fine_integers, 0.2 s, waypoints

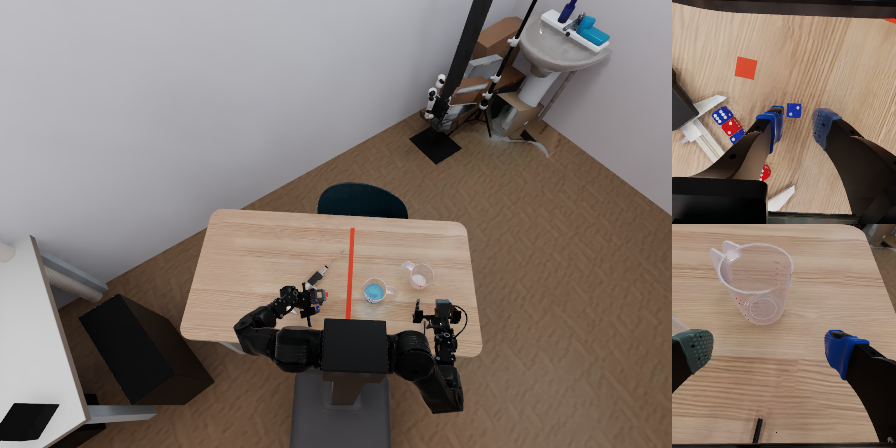R 238 -304 101, 87 3 -49, 3 -100 1, 95. L 214 130 36, 10 -44 -89, -97 -23 1, 27. Camera -121 39 1347, 47 2 -88, 5 -100 0
23828,-30430,10065,-26992,-514,-15837,9485,21437,13048,3570,21971,-17293,5175,2727

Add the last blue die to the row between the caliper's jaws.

23813,-30434,10056,-26984,-523,-15841,9500,21682,13128,3631,21953,-17336,5242,2812
